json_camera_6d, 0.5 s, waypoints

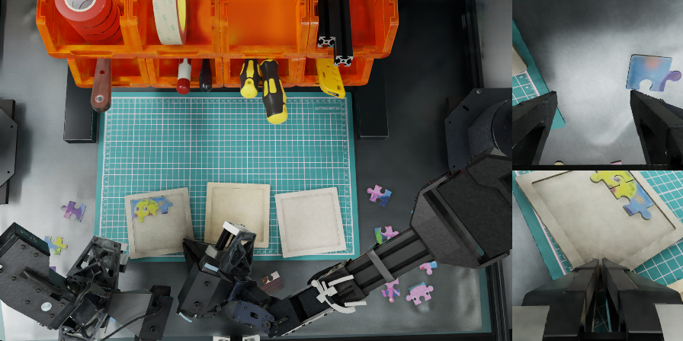R -110 123 759, -70 -41 59, 45 -89 -9, 0. L -237 184 731, -5 16 99, -27 95 -17, 51. Camera 790, 3 -19 -98
{"right": {"position": [-0.110, 0.123, 0.759], "rotation": [-0.563, -0.204, -0.801, 0.446, -0.891, -0.087], "gripper": 0.000}, "left": {"position": [-0.237, 0.184, 0.731], "rotation": [0.962, 0.272, 0.006, -0.267, 0.949, -0.167], "gripper": 0.051}}

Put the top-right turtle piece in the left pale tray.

{"right": {"position": [-0.107, 0.127, 0.763], "rotation": [-0.574, -0.203, -0.793, 0.436, -0.896, -0.086], "gripper": 0.000}, "left": {"position": [-0.239, 0.233, 0.732], "rotation": [0.932, 0.361, -0.020, -0.359, 0.916, -0.181], "gripper": 0.052}}
